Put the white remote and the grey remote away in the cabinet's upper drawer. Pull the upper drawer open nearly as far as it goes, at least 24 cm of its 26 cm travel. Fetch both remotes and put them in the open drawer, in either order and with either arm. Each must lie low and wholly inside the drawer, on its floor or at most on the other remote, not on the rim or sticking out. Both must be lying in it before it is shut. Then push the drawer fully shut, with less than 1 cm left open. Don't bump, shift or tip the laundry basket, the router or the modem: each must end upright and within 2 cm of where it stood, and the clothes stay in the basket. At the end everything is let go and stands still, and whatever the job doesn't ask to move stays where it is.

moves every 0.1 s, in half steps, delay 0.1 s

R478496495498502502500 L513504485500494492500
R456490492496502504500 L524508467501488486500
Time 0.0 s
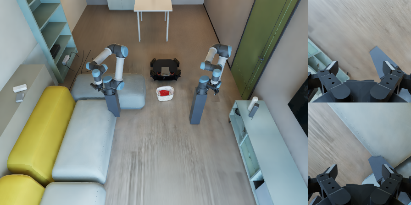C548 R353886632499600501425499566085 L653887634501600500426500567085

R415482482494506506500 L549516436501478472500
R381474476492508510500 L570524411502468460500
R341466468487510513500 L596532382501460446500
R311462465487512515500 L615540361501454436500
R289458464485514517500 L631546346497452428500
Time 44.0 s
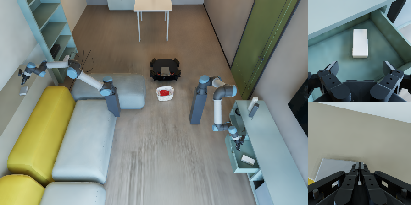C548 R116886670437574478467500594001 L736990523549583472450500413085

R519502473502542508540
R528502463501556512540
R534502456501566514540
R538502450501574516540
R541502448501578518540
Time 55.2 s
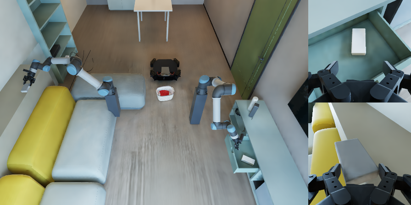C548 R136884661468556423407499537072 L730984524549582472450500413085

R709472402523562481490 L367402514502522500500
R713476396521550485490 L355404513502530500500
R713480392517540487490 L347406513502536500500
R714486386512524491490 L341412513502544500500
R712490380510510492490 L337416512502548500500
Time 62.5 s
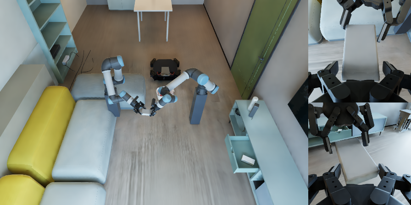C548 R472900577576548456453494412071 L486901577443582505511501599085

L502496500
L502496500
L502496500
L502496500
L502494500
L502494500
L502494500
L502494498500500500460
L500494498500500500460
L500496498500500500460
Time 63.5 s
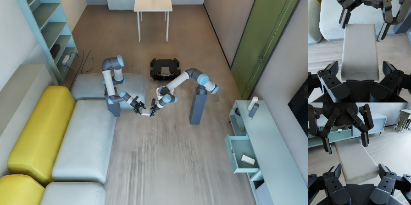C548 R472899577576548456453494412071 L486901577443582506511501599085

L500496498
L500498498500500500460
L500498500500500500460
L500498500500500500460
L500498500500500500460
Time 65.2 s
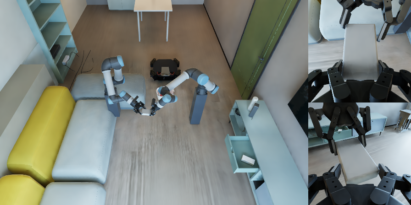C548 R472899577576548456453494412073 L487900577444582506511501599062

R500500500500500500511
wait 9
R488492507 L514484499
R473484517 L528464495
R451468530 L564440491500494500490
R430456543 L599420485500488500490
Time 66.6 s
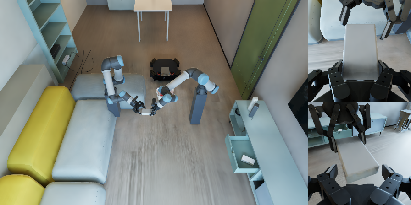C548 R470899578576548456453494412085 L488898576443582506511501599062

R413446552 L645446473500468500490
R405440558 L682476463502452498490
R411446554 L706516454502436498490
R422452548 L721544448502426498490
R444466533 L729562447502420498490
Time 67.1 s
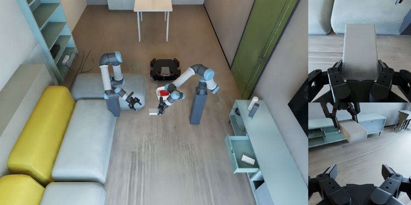C548 R458891585576548456453494412085 L509892572443582496493501600062

R465478522 L731572447502418498490
R481488513 L733578447502416498490
R490494508 L733580447502416498490
R496498504 L735580447502414498490
L735580447502414498490
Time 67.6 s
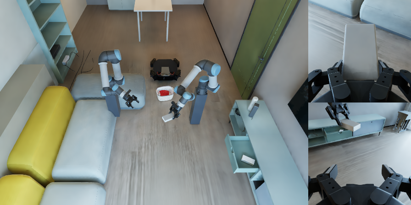C548 R453887588576548456453494412085 L543902563451583474452500588062

L735582449502414498490
L735584451502416498490
L736586455502416498490
L736586459502416498490
L736588463502416498490
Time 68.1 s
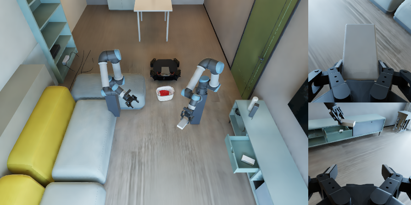C548 R453887588576548456453494412085 L578914555468584456419500559062

L736590467502416498490
L736592471500416498490
L735596475500416498490
L735598479500416498490
L735600485500416498490
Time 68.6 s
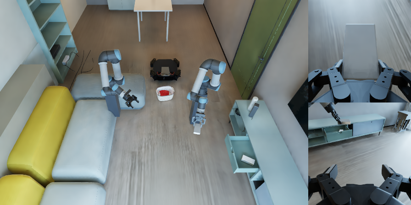C548 R453888588576548456453494412085 L613927549490584447402500519062

L735604489500418498490
L735606493500418498490
L732608497500418498490
L732608501500418498490
L732610507500420498490
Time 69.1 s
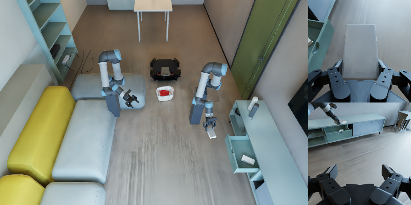C548 R453888588576548456453494412085 L648941546513584447403500476062

L732612511500420498490
L730610513498420498490
L730610513498420498490
L728610513498420498490
L728610513498420498490
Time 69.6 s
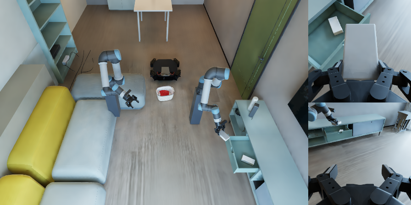C548 R453888588576548456453494412085 L683957547535583457422501438062

L724612513498422498490
L722614512498424498490
L708622510498432498490
L694630505500440498490
L670640500500454498490
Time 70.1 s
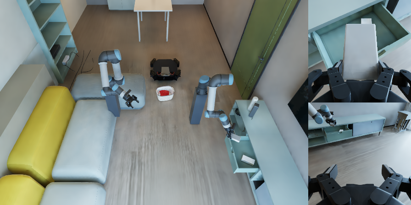C548 R453888588576548456453494412085 L716973548549583473452500412062

L650648495500464498490
L629656488500476498490
L613660485500486500490
L601662481502492500490
L593664480
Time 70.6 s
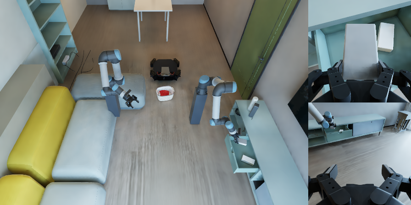C548 R453888588576548456453494412085 L738995547554582482468499405062

L589664478
L585666478
L577654480
L571642481
L555612487
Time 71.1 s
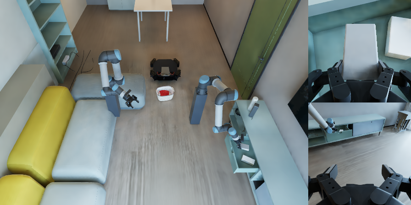C548 R453888588576548456453494412085 L751999543554582483470500405062

L543588490
L530566495
L524552497
L516536499
L510526500
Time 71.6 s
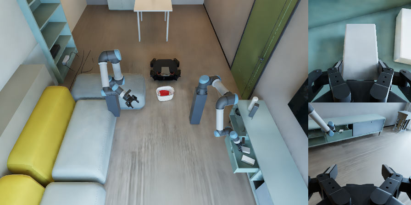C548 R453888588576548456453494412085 L758999541554582483470500405062

L504516502
L502512502
L500510504
L500508504
L500506502
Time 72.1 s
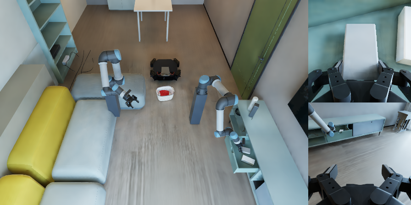C548 R453888588576548456453494412085 L759999541554582483470500405062

hold
hold
hold
hold
hold
L500498500500500500523
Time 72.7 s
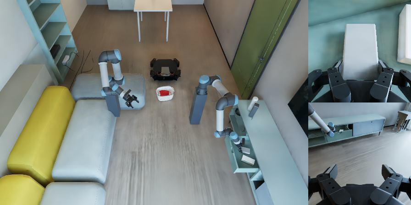C548 R453888588576548456453494412085 L759999541554582483469500405062

L500498500500500500523
L500498500498500500523
L500498500498500500523
L500498500498500500520
L500498500500500500505
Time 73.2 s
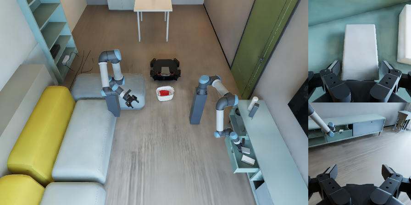C548 R453887588576548456453494412085 L759999541554582483469500405082

hold
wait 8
L490482504
L480462507
L461428512
L443398515
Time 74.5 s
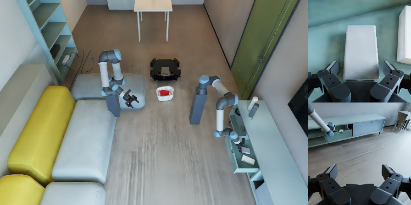C548 R453887588576548456453494412085 L758999542554582483470501405085

L425362520
L411336524
L399320527
L389312527
L367326512496500494500
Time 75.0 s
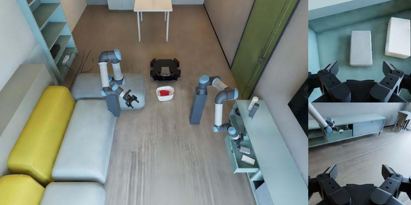C548 R453887588576548456453494412085 L747999545554582483470500405085

L348342497496500490500
L337382476495500484500
L334416460493500480500
L352448455493502482500
L372470456495502482500
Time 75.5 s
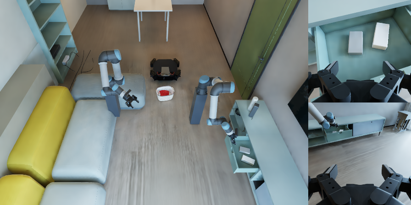C548 R453887588576548456453494412085 L726989544559579482470500405085

L409484468497502488500
L441492477496500492500
L465496486
L480498489
L488498493
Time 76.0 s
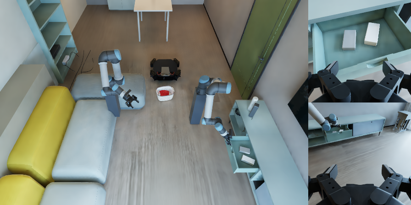C548 R453887588576548456453494412085 L714986540564575480470500405085

L492500494
L494500496
L496502496
hold
hold
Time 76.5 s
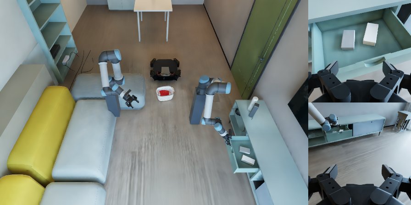C548 R453887588576548456453494412085 L712986539564574480470500405085

hold
hold
hold
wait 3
L486516493500500496460
L473530485498498492460
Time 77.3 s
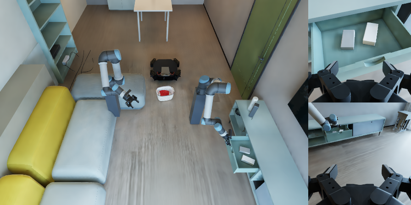C548 R453887588576548456453494412085 L712986539564574480470500405085

L447564469495496484460
L428592457493494476490
L432636455491494472460
L442672459491492470460
L471682471491494472460
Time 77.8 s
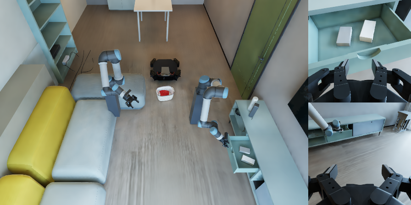C548 R453887588576548456453494412085 L705997534571568480472500404045

L499682484493494476460
L530636491495496482465
L552592496497498488479
L554552499496500494493
L552524500498500496495
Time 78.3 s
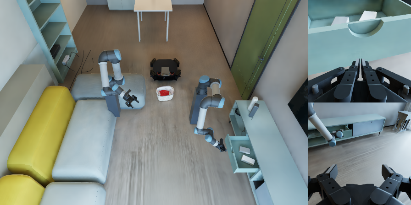C548 R453888588576548456453494412085 L706999531578559480474501403003

L546510500
L540504500
L538500500
L536500500
L556498501
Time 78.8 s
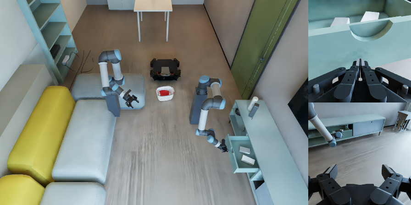C548 R453888588576548456453494412085 L712999531579558479474501403001

L574498501
L608498501
L636498500
L658498501
L672498502
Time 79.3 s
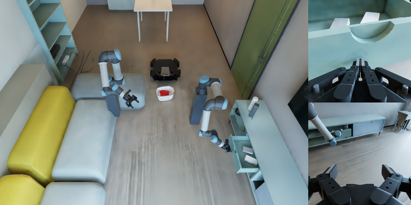C548 R453888588576548456453494412085 L724999531579558479474501403001

L678498502
L682498503
L682498503
L682498503
L664498504
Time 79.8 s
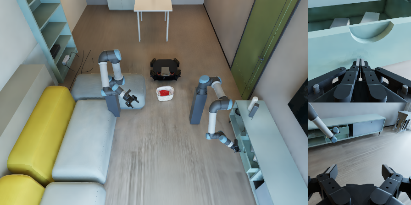C548 R453888588576548456453494412085 L750999531579558479474501403001

L646498503
L614498503
L588498504
L568498503
L556498503
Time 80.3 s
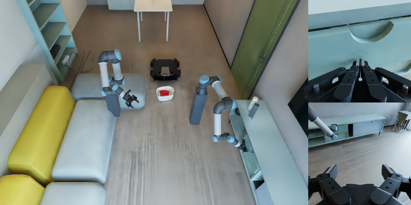C548 R453888588576548456453494412085 L769999531579558479474501403001

L540498504
L528498503
L518498503
L512498503
L508498502
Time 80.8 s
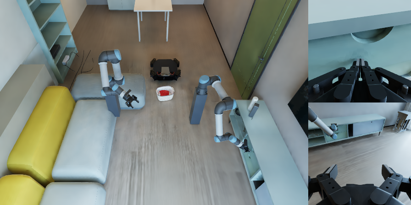C548 R453888588576548456453494412085 L774999531579558479474500403001

L508498502
L506498502
L504498502
hold
hold
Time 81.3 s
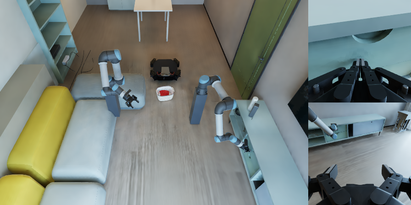C548 R453888588576548456453494412085 L775999532579558479474500403001

hold
L484496501500500498540
L468492500498500496540
L440486499498500494540
L414478496496500492540
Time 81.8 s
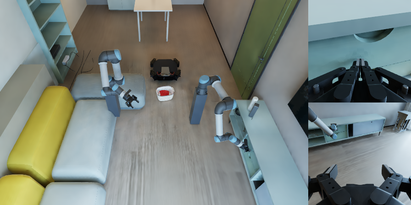C548 R453888588576548456453494412085 L774999532580557479475501403007

L394472493496500490540
L380470492497500488540
L388470493496502490540
L398472493496502490540
L426478493496502494534
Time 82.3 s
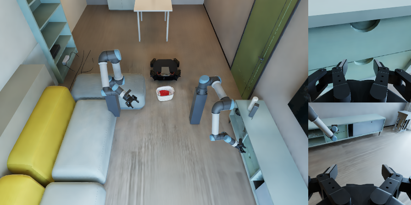C548 R453888588576548456453494412085 L761999532583552479475501403058

L450484494498502496521
L468488492498502498507
L480492493
L484494493
L488494493
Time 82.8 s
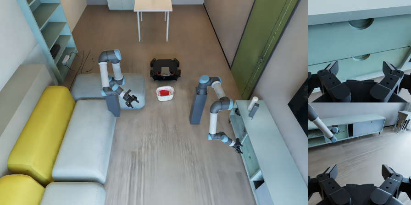C548 R453888588576548456453494412085 L754999532584550479475501403085

L490494494
L492496496
L496498498
hold
hold
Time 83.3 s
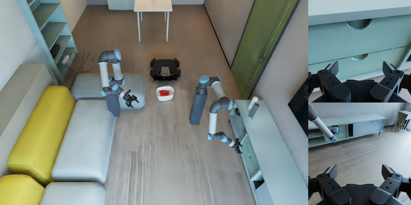C548 R453888588576548456453494412085 L753999532584550478474500403085

hold
hold
hold
hold
hold
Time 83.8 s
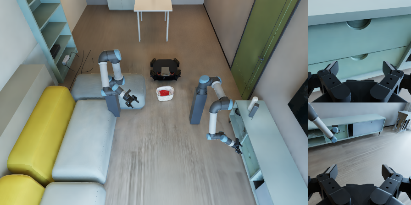C548 R453888588576548456453494412085 L753999531584550478474500403085

hold
hold
hold
hold
hold
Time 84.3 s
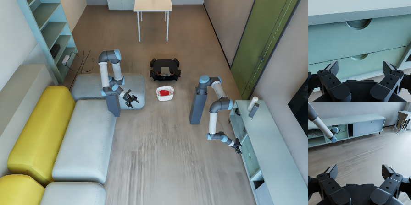C548 R453888588576548456453494412085 L753999532584550478474500403085

hold
hold
hold
hold
hold
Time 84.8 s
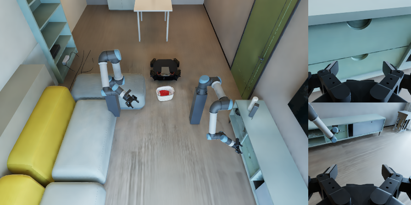C548 R453888588576548456453494412085 L753999532584550478474500403085

done
